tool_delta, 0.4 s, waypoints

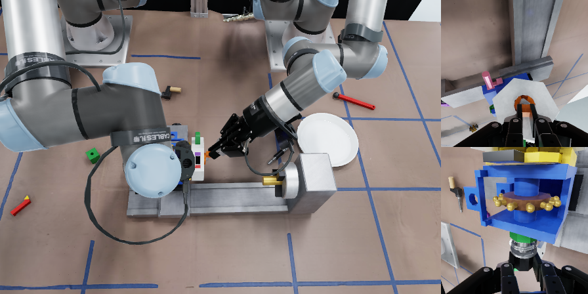R -156 656 331, -28 83 48, 4 51 -86, 27. L 22 642 350, -70 66 -27, 4 -34 -94, 12. Camera 792, 5 87 49, 100 -5 0

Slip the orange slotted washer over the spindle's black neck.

R495500501501500500473 L497500503500502500489
